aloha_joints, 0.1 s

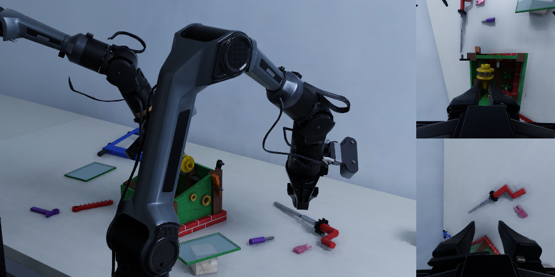R joints -7 110 -68 39 37 19, 431 -289 97, 42 32 -85, -72 -45 -52, 50. L joints -48 115 -86 8 40 50, 347 -46 134, 40 -24 -88, -88 16 -44, 17. Camera -577 -894 577, 73 61 -31, 64 -77 0
[-0.834, 2.001, -1.498, 0.146, 0.693, 0.874, 0.17, -0.127, 1.912, -1.179, 0.679, 0.648, 0.335, 0.50]

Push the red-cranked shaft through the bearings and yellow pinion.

[-0.839, 2.015, -1.540, 0.180, 0.699, 0.843, 0.00, -0.207, 2.000, -1.222, 0.737, 0.639, 0.717, 0.51]
